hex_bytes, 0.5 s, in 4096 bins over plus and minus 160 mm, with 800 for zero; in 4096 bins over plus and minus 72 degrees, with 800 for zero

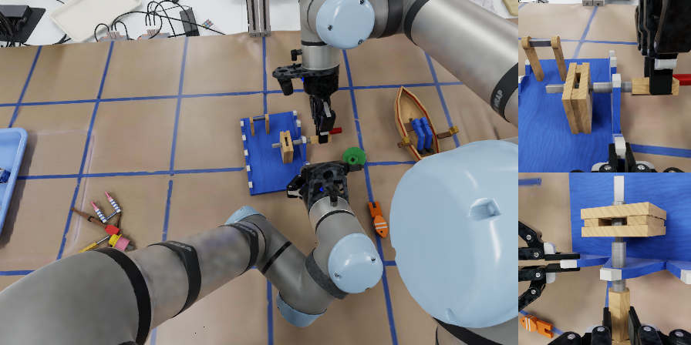R 117 630 376, 9 86 -50, -11 51 85, 18. L 83 652 296, -11 61 78, 99 0 14, 10. Camera 698, -5 91 41, 100 5 0

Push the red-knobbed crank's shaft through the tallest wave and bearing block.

855801800800800800FEF8008008008008047FDFFC
